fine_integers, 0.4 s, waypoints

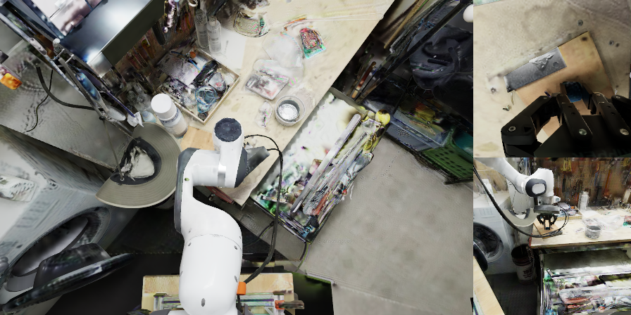R 588 -48 39, 0 2 -100, -67 74 1, 28. Camera 369 -73 1013, 23 0 -97, -1 -100 0
58771,-4817,3922,-11194,29275,232,2834

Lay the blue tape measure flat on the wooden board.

58274,-5058,3964,-11259,29340,6,0
